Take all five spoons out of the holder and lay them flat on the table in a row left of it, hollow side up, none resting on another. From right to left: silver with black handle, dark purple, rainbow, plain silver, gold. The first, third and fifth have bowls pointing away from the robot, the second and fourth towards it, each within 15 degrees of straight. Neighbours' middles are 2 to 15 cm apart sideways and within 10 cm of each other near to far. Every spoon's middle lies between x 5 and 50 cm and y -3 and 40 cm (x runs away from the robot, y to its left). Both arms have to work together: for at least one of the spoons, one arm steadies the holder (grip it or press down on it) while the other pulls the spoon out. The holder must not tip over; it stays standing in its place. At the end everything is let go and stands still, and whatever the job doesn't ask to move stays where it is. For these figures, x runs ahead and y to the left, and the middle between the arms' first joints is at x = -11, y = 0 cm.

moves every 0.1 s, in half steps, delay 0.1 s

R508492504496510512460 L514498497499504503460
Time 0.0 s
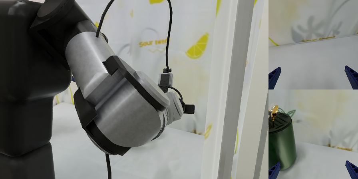C520 R529598482520528594598498479104e496549358 L422601566548559565580501440103e361595477

R516484509492520524460 L528496494497508503460
R518472515492520529460 L536494493499512503460e478488544
R518470515492520529460 L534496494499512503465e466486551
R518472515493520526469 L532498494498512505477
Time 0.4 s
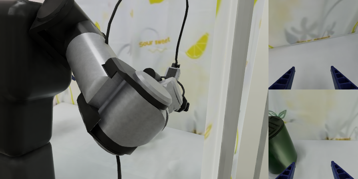C520 R533596483527540587592517464042e499550359 L428600565551560561576502435045e360594483

R516472515493522526486 L535496491498512505491
R516474515491522527500 L536494493497512503500e495486543
R513472517493522526500 L536496493497512503500e490482547
R511474517492522524500 L532496494498510505500
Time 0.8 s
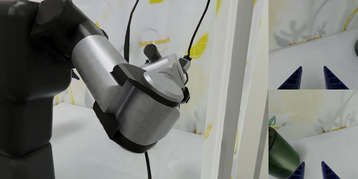C520 R536592485532552579578532447028e506551366 L435599563554563555570502429037e359591491

R507476519493522526500 L533496492498510505500
R505476519493522526500 L534494494499512503500
R505478519492522524500 L534496494497512503500e504484535
R501480521492524524500 L532496494498510505500e506482538
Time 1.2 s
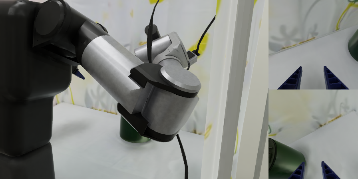C520 R537588488533564569560543432028e517550376 L441598561557566550564502423037e361589497

R499484520492524524500 L534496494498512505500
R495484521492524524500 L535496491497512503500
R493486522490524525500 L531496493498510505500
R489486523490524525500 L533496492498510505500
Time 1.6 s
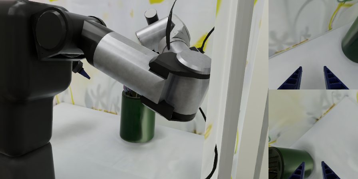C520 R536585492531575559537547420028e526546389 L448597560558568544558503419037e364586503

R488488524492526524500 L536494493499512503500e513482529
R484490525491526522500 L533496492497512503500e509480531
R482490526489526523500 L532496494498510505500
R478490527491526522500 L534496494498510505500
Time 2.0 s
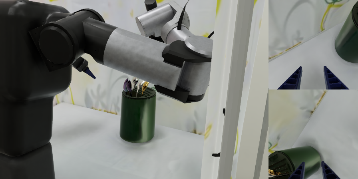C520 R533584496527584547511546412028e532542404 L455596558560570538551503414037e368583508

R474490529492526524500 L533496492497512503500
R470494528490526525500e508480567 L533496492497512503500
R469494531492528524500e507472564 L534496494497510503500
R468494529491528521500 L533494492497510503500e516476526
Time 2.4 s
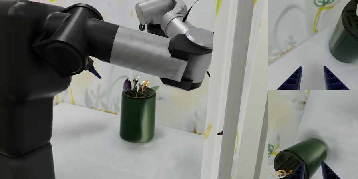C520 R527582502520591537484540410028e534540418 L462595557561572532544502410037e373579512

R464496530489528523500 L533496492498512505500e515474529
R459498532489528523500e494482564 L533496496500512504500
R457498533489528523500e493472556 L534496494500510504500
R455498534491528521500 L533494492497510503500
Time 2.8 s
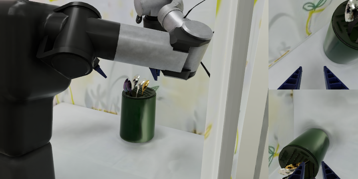C520 R517582509509596525456527414028e532537433 L469594555561575525536502407037e378574517

R453502535489528521500 L535494491497512503500
R447502535489528523500 L532496494498510505500
R447502535489530523500e484478549 L533496492498510505500e520470520
R450502532491526521500e487470539 L531496493497510503500e516470520
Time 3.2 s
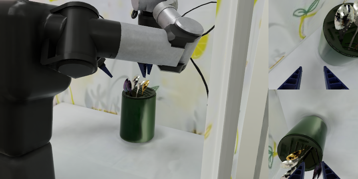C520 R507582515498598518438513423028e529536443 L475593553561577519529501404037e382571519

R463502527492522514500 L525496497499508503500
R466502523494516513500 L518498497499508503500
R479502512496508508500 L512498498
R485502510496508506500e498474507 L510498498
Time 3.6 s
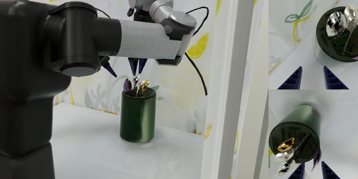C520 R501583520492599514428504431028e527533448 L479593553561578516525501403037e385567521

R483502511496510506500e498468507 L511498496501504502500
R492500512497510503500 L511498496
R488500509498508505500 L510500498498502501500
R486500507498506505500 L509500497e501486508
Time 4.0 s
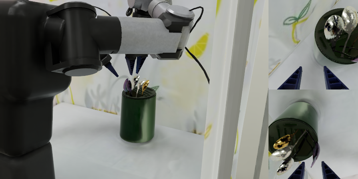C520 R498583522488599512423499436028e526529450 L481593552560578515523500403037e387565522

R488500507498504505500e498484505 L508498499498502501500e500486511
R489500506497504503500e498480505 L504498500
R496500508498506501500 L506500500501502502500
R492500507499506503500 L506500498
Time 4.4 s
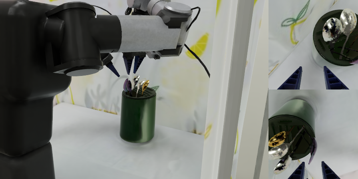C520 R495583523486598511421496439028e525528451 L482593552560579513522500402037e387564523

R493502503 L504500499
hold
hold
hold
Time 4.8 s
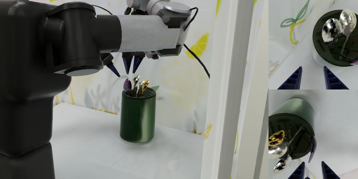C520 R495583523486598511420495440028e525528452 L482593552560579513522500402037e389564522

R497522497 L521522499
R496540495500498500500 L538540499
R500544494 L537546497
R499534496 L528534500
R496532500 L513528500
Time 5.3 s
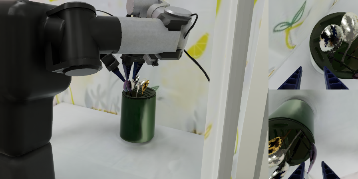C520 R494590523485598511421495439028e526531451 L490600552560579513521500402036e392564521

R494530500 L502522499
R494526500 L498522501e489498506
R496520501 L498520501e488496509
R498516501 L497514503
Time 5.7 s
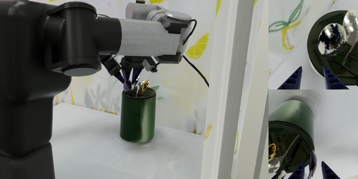C520 R493596523485598511421495439028e525534451 L490604552560579513521500402036e392565520

R498514501 L500510500
R499514503 L498510501
R499514503 L497512499
R498512501 L497512499
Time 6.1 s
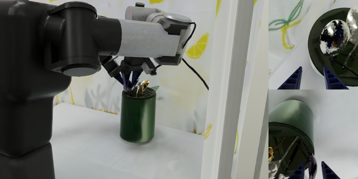C520 R493598523485598511421495439028e525535451 L490605552560579513521500402036e391565521

R498510501 L497512499
R498506501 L498508501
L497508499e494494507
L496508500e494494507
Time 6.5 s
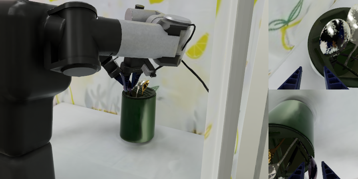C520 R493599523485598511421495439028e525536451 L491606552561578513521500402036e391565521

L496508500
L496508500
L496508500
L496508500
L496508500
R500500500500498500471 L496508500
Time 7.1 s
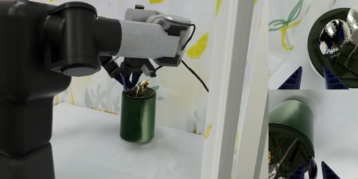C520 R493600523485598511421495439028e525536451 L491606552561578513521500402036e390564521

R500500500500498500471 L496510500
R500500500500500500486 L496510500
R500500500500500500491 L496510500
R495470493500500500491 L494510500
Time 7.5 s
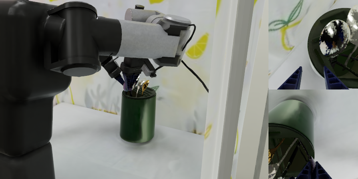C520 R493600523485598511421495439010e525535451 L491606552561578513521500402036e390564521

R491442486500500500491 L494510500
R489434489 L494510500
R491436493503502501491 L494510500
R488430492503504501491 L494510500
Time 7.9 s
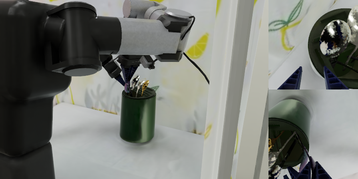C520 R490589521485598510420494440010e526531450 L491606552561578513521500402036e390564521

R486426492503506501491 L494510500
R490452495 L494510500
R492452495504502499491 L494510500e492494507
R488438492502506499491e502452493 L494510500e492492507
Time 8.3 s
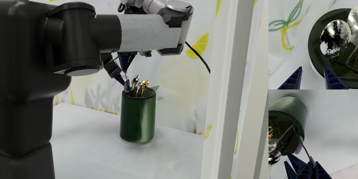C520 R488578519485598512418494442010e526525450 L491606552561578513521500402036e390564522

R486424492504506500491e500442494 L494510500
R494452496 L494510500
R493454494502502499491 L494510500
R488438492503506501491 L493510498
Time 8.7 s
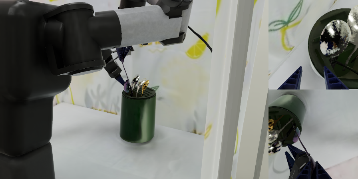C520 R485564517484598514416494446010e526516449 L491606552561578513521500402036e390563522

R486424492504508500491 L493510498
R492450495e495454491 L494510500
R483454494e491450493 L494510500
R477446489502504495491 L494510500
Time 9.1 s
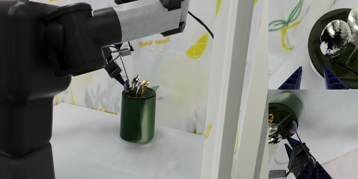C520 R482555515484598515415494448010e525510449 L491606552561578513521500402036e390563522

R481458494502502495491 L494510500
R471504496503494490491 L490482497
R456538495503490486491e488488513 L486456497
R449546494503488484491e483484517 L491436499
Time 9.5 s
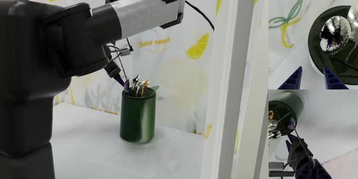C520 R474554514492598517416502446010e521505452 L488602551559580513521500402036e389561524

R454548496502488482491 L482442496494496502500
R453552500503486480491 L467456491486488509500
R453550500503486480491 L462462491485486510500
R453550505505484479491 L462462491485486510500
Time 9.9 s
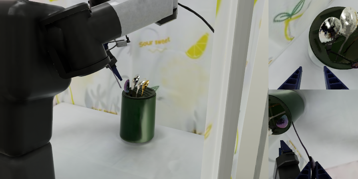C520 R466564515502598519421513440010e517505458 L482595549553584510528493404036e389557526

R455552510508484476491 L458462490483484513500
R462544508508486480491 L467466493487486511500
R464542513509484478491 L467468493485486512500
R464548524511482472491e436494547 L458470490478482517500e495452521
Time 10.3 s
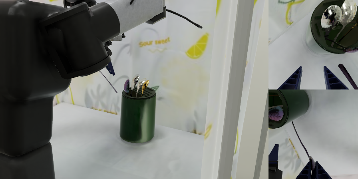C520 R458573518516595526431529434010e508505467 L474590547543590505539486409036e389552528

R475532514506488481491e454492530 L473476497486486509500e486454520
R482528520508488480491 L473486502489486511500
R478534534514484474491 L465488492480482516500
R477540536515480471491 L463484497477478519500
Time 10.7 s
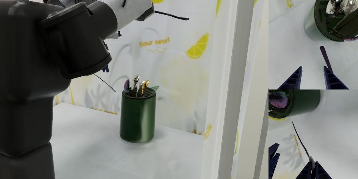C520 R452581523528589535445545430010e497506474 L466586545533594497552479417036e389544531

R486534542517482470491 L468488499477478517500e505452509
R488530543517482470491 L473496497477478517500e507452508
R489530545517482470491 L472504506478478521500
R497516527508490482491 L477510502475480520500
